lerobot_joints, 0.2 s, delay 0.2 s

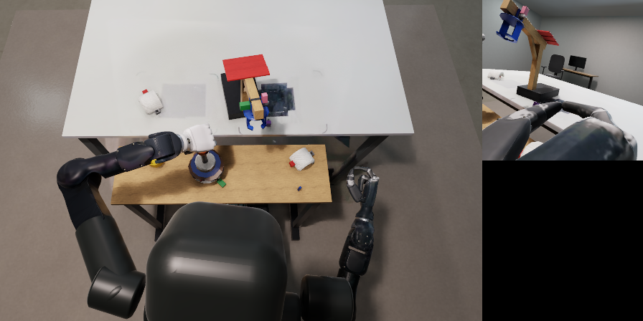R joints 8 -19 -21 -11 16 -1 2, 382 -376 146, 77 61 15, 58 -79 21, 0, tips -1 99 165, 6 127 168, -6 102 117, -26 105 118, -44 107 116. L joints -64 45 -59 -18 37 -5 -49, 436 104 130, 26 10 -96, 38 -92 0, 46, tips -6 73 182, -5 139 187, 9 98 122, 27 101 123, 45 104 119. Camera 12 -37 1085, 37 1 -93, 4 -100 0
{"right_j1.pos": 7.9, "right_j2.pos": -19.2, "right_j3.pos": -20.9, "right_j4.pos": -11.3, "right_j5.pos": 16.4, "right_j6.pos": -0.9, "right_j7.pos": 2.3, "right_grip.pos": 0, "right_thumb_x.pos": -1.5, "right_thumb_y.pos": 99.1, "right_thumb_z.pos": 164.5, "right_index_x.pos": 6.0, "right_index_y.pos": 126.8, "right_index_z.pos": 168.2, "right_middle_x.pos": -6.4, "right_middle_y.pos": 102.4, "right_middle_z.pos": 117.5, "right_ring_x.pos": -26.0, "right_ring_y.pos": 104.9, "right_ring_z.pos": 117.7, "right_little_x.pos": -44.1, "right_little_y.pos": 107.3, "right_little_z.pos": 116.1, "left_j1.pos": -64.1, "left_j2.pos": 45.1, "left_j3.pos": -58.7, "left_j4.pos": -18.3, "left_j5.pos": 37.4, "left_j6.pos": -4.7, "left_j7.pos": -49.3, "left_grip.pos": 50, "left_thumb_x.pos": -6.5, "left_thumb_y.pos": 72.7, "left_thumb_z.pos": 181.6, "left_index_x.pos": -4.8, "left_index_y.pos": 139.4, "left_index_z.pos": 186.9, "left_middle_x.pos": 9.4, "left_middle_y.pos": 98.2, "left_middle_z.pos": 121.7, "left_ring_x.pos": 26.6, "left_ring_y.pos": 101.1, "left_ring_z.pos": 123.5, "left_little_x.pos": 44.6, "left_little_y.pos": 104.2, "left_little_z.pos": 119.4}

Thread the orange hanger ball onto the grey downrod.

{"right_j1.pos": 7.9, "right_j2.pos": -19.2, "right_j3.pos": -20.9, "right_j4.pos": -11.3, "right_j5.pos": 16.4, "right_j6.pos": -0.9, "right_j7.pos": 2.3, "right_grip.pos": 0, "right_thumb_x.pos": -1.4, "right_thumb_y.pos": 98.7, "right_thumb_z.pos": 164.8, "right_index_x.pos": 6.0, "right_index_y.pos": 127.4, "right_index_z.pos": 168.5, "right_middle_x.pos": -6.4, "right_middle_y.pos": 102.4, "right_middle_z.pos": 117.5, "right_ring_x.pos": -26.0, "right_ring_y.pos": 104.9, "right_ring_z.pos": 117.6, "right_little_x.pos": -44.1, "right_little_y.pos": 107.3, "right_little_z.pos": 116.0, "left_j1.pos": -63.3, "left_j2.pos": 44.8, "left_j3.pos": -59.1, "left_j4.pos": -17.8, "left_j5.pos": 38.1, "left_j6.pos": -4.6, "left_j7.pos": -48.7, "left_grip.pos": 0, "left_thumb_x.pos": -6.5, "left_thumb_y.pos": 72.7, "left_thumb_z.pos": 181.6, "left_index_x.pos": -4.8, "left_index_y.pos": 139.1, "left_index_z.pos": 186.9, "left_middle_x.pos": 9.4, "left_middle_y.pos": 98.2, "left_middle_z.pos": 121.7, "left_ring_x.pos": 26.6, "left_ring_y.pos": 101.1, "left_ring_z.pos": 123.5, "left_little_x.pos": 44.6, "left_little_y.pos": 104.2, "left_little_z.pos": 119.4}
